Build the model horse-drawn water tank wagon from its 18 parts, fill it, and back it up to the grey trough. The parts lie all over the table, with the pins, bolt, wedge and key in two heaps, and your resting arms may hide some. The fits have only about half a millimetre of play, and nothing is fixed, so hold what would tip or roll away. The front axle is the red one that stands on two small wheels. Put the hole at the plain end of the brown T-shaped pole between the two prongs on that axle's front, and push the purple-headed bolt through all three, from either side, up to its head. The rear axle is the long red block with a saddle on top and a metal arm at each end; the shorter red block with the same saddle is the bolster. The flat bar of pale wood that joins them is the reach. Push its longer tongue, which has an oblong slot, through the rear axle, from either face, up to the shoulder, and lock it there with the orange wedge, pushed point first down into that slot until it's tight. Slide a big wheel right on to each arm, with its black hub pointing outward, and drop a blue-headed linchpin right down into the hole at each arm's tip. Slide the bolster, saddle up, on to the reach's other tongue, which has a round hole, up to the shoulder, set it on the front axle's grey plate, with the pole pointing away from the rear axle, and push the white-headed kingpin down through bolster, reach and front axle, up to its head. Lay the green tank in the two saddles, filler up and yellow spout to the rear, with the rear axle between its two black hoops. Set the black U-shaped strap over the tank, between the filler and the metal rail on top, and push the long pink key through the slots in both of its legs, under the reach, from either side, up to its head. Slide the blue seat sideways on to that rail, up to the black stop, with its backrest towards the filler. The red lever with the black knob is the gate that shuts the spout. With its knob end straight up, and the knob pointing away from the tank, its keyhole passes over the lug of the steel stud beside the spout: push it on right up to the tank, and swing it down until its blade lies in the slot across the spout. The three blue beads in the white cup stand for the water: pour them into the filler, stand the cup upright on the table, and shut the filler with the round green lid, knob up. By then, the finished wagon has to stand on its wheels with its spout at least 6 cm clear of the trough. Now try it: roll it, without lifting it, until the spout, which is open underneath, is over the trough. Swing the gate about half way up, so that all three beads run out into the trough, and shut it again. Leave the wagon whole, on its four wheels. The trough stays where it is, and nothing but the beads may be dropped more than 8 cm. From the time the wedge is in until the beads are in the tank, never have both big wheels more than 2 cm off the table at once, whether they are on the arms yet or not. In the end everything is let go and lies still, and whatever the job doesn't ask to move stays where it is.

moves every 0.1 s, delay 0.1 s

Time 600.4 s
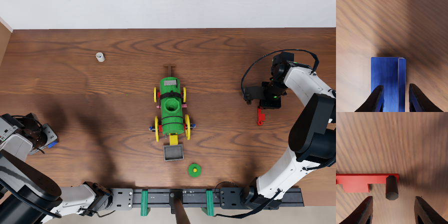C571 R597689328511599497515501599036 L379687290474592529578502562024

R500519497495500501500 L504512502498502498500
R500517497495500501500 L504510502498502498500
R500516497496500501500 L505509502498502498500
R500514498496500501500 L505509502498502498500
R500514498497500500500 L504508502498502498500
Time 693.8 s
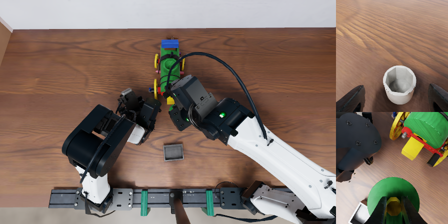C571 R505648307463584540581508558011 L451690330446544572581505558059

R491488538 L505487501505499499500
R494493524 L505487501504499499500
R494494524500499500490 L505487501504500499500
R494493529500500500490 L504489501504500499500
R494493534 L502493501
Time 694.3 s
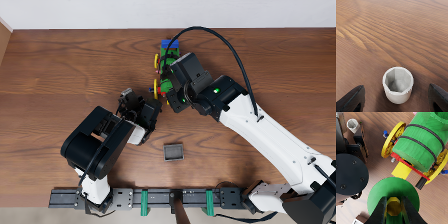C571 R502644321463583541582509556011 L451688330446542573581503559059

R497496536499501501490 L501497500
R497496536
R497495538500501501490
R496496536
R497498534
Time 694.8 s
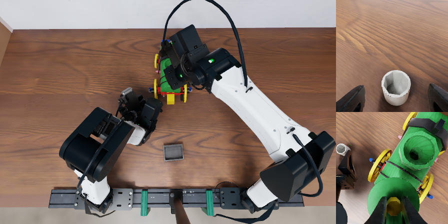C571 R501642336464583543584509553011 L452687330445541573581503559059

R498499533500500501490
R498500521
R498501514
R497500513
R497501515
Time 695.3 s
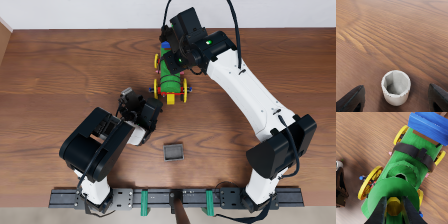C571 R501641347463582544585510552011 L452687330445541573581502559059

R498503514
R498504510
R498503508
R498504504
R499505502
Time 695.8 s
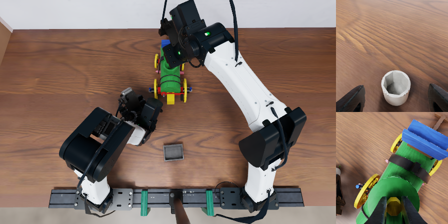C571 R501641352463582544585510552011 L452687330445541573581502559059

R499507501
R499508501
R499511501
R498514501
R499516500
R500520498497500499490
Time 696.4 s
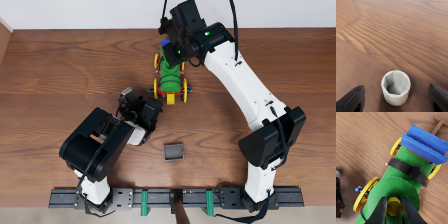C571 R500641353463581545585510552011 L452687330445541573581502559059

R500520497497500499490
R501517496497500499490
R501513496
R500508497
R500506497
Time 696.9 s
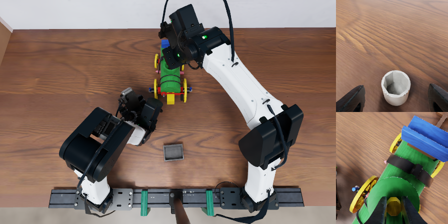C571 R500645353463582544585510552011 L452687330445541573581502559059

R500505497
R500505497
R500505497
R500503498
hold
hold
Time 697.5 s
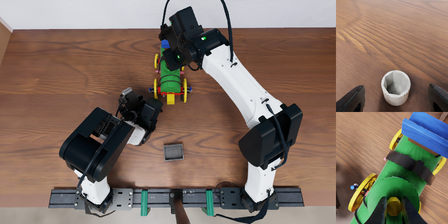C571 R500647353464583543585510552011 L452687330445541573581502559059

R499498499
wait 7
R500501500
R499504499499500500490
R499505499
R499504499
R500505500
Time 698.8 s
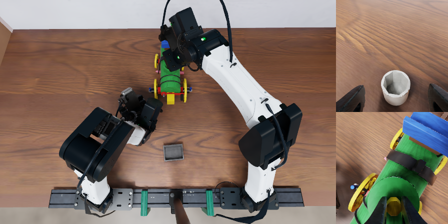C571 R500648352464583543585510552011 L452687330445541573581502559059

R500503500
hold
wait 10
R500501500500500501490
hold
hold
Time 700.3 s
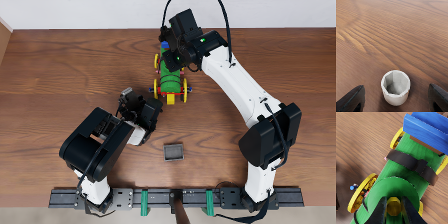C571 R500650352463583542585511552011 L452687330445541573581502559059

R500498499
R500498500
R501498500
R501498500
R500498500
R500497500
R500497500
R500497500
R500497500
R500498500
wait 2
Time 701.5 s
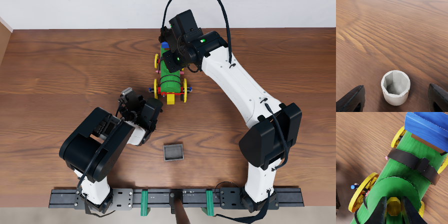C571 R500649352463583542585512552011 L452687330445541573581502559059

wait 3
R500502500
R501503501
R501504500
R501503500
R501503500
hold
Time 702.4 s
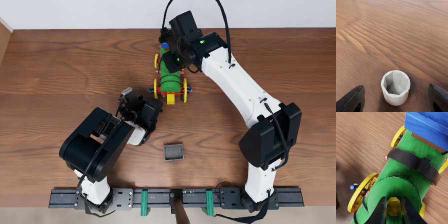C571 R500650352463583542585512552011 L452687330445541573581502559059

R502501500
R502500500
R502501501
R502501501
R502502501
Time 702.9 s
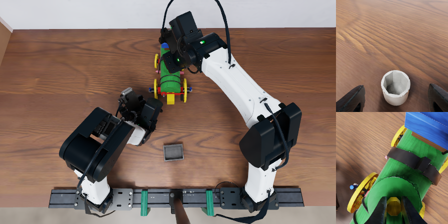C571 R500651352463583542585512552011 L452687330445541573581502559059

R501502500
R500502500500500499490
R500502500500500498490
R500502500500501496490
R501502501500501495490
R501502501500501494490
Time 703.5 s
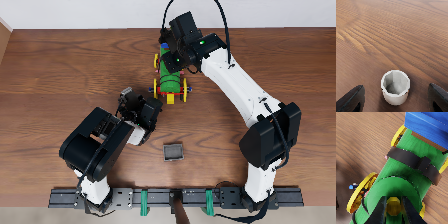C571 R500651352463583542585511552011 L452687330445541573581502559059

R499501502500501495490
R499502503501500495490
R499503505501501496490
R499505505500500496490
R499507504500500497490
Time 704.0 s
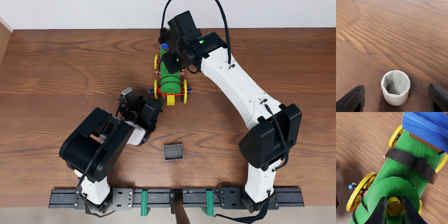C571 R500649352466583543585509551011 L452687330445541573581502559059

R499510503
R500510501
R500507500
R500504500
R500504500
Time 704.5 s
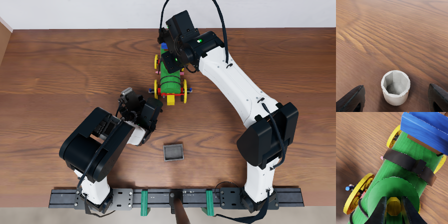C571 R500650352467584543586507551011 L452687330445541573581502559059

R499504500
R499504500
R500504500
R500504500
R500504500
R500504500
R500503499
R500503499
R500503499
R500503499
R501500500499500501490
R502497500499500503490
R502496499499500504490
R500496497498499506490
R500496497498499506490
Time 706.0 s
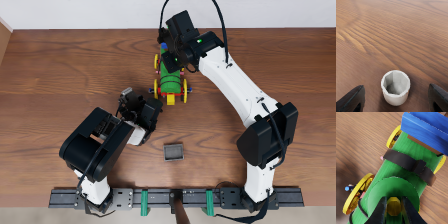C571 R500650352466584543585507552011 L452687330445541573581502559059

R501496497498499505490
R501496497498499504490
R501496497499500504490
R501496497499500503490
R502496497
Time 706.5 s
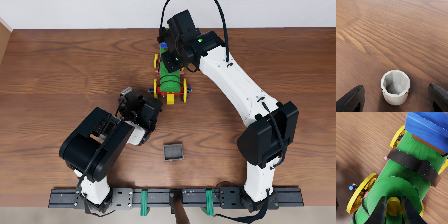C571 R500651353464583542584510552011 L452687330445541573581502559059

R502495496
R502495496
R502495497
R501494498
R500494499
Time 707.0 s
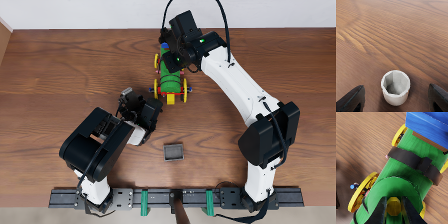C571 R500651352463583541584512552011 L452687330445541573581502559059

R500494499
R500494499
R500494500
R500494500
R500494501
